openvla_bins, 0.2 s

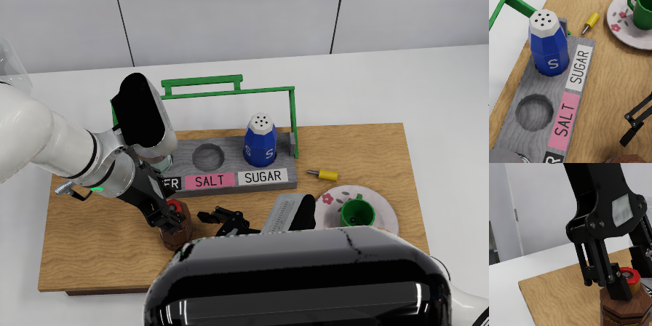R -66 106 870, -82 -8 57, 41 -79 47, 60. L -104 56 843, 39 31 87, 38 80 -46, 39. Camera 971, 0 -50 -87

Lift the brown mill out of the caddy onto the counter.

121 123 136 129 122 116 255 128 121 114 128 128 130 167
